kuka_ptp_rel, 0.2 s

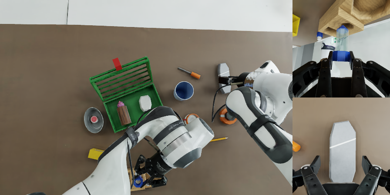R joints 9 19 -9 -118 25 156 -23, 674 -387 50, 34 14 -93, 8 -99 -12, 80. L joints -42 41 -21 -76 -1 59 -22, 247 7 115, -61 60 -52, -67 -74 -7, 37. Camera 449 0 875, 16 -2 -99, 2 -100 2

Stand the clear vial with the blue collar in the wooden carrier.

R: GRIP(80.0)
L: PTP_REL {A1 -0.13, A2 0.29, A3 0.06, A4 0.26, A5 0.06, A6 -0.21, A7 -0.20}
L: GRIP(0.1)
